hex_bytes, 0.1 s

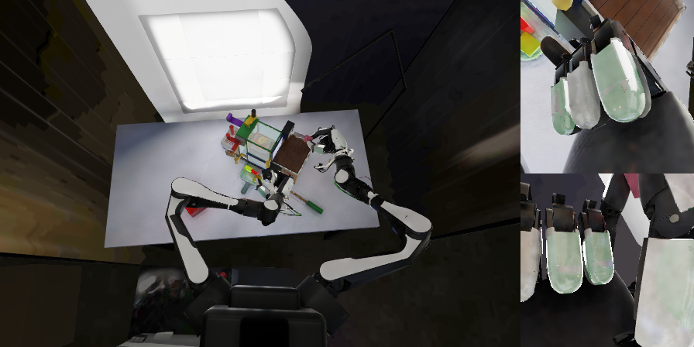R 215 993 523, -88 -6 48, -48 -4 -88, 13, tips 45 96 71, 49 57 75, 24 79 11, 36 79 -5, 51 78 -21. L 18 1033 367, -61 64 46, 78 39 49, 30, tips 20 -104 68, 22 -46 71, 16 -78 7, 32 -76 -5, 50 -74 -17. Camera 1191, 0 94 35, 100 -1 0

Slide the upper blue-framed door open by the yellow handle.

7F87FE804800800800FFF800800800800800800800800800800800800800800800800800800800800800A0E800800800800800800800800800800800800800800800
